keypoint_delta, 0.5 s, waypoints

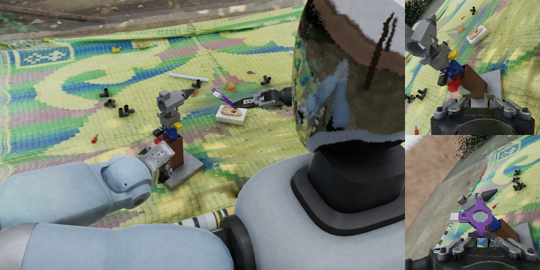R 86 587 784, -90 36 24, 43 68 60, 16. L -101 717 717, 15 59 79, 64 55 -53, 24. Camera 883, 0 66 75, 100 0 0

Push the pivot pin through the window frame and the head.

R367497480492456471468446436 L500500500503502497497497502
